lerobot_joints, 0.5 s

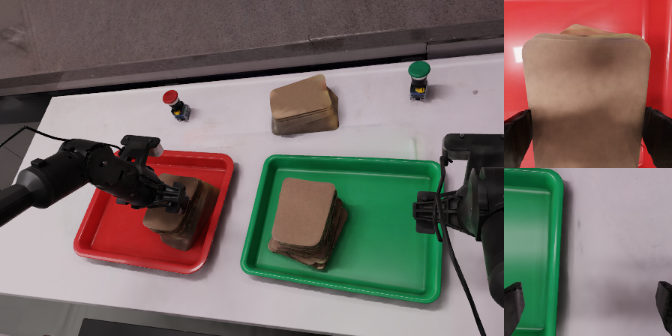R joints -3 71 -41 0 44 1, 257 -301 130, 35 -1 -93, -4 -100 0, 100. L joints -14 93 -54 -2 44 -4, 299 218 81, 16 -2 -99, -14 -99 0, 84. Camera 10 -212 716, 46 34 -82, 14 -94 -31
{"right_j1.pos": -2.9, "right_j2.pos": 71.0, "right_j3.pos": -41.4, "right_j4.pos": -0.3, "right_j5.pos": 44.2, "right_j6.pos": 1.2, "right_grip.pos": 100, "left_j1.pos": -13.9, "left_j2.pos": 93.4, "left_j3.pos": -54.0, "left_j4.pos": -1.6, "left_j5.pos": 44.4, "left_j6.pos": -4.4, "left_grip.pos": 84}

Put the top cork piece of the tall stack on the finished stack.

{"right_j1.pos": -2.9, "right_j2.pos": 71.0, "right_j3.pos": -41.4, "right_j4.pos": -0.3, "right_j5.pos": 44.2, "right_j6.pos": 1.2, "right_grip.pos": 100, "left_j1.pos": -13.9, "left_j2.pos": 92.7, "left_j3.pos": -55.4, "left_j4.pos": -1.4, "left_j5.pos": 46.4, "left_j6.pos": -4.5, "left_grip.pos": 77}
